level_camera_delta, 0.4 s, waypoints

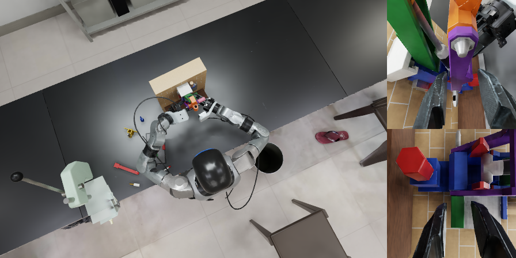R -1 1032 389, -86 2 50, -2 -100 1, 25. L -46 987 331, 62 40 68, 41 57 -71, 30. Camera 1189, -1 98 22, 100 1 0

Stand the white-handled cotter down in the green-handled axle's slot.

R501501502500502501502 L500500500499500500506
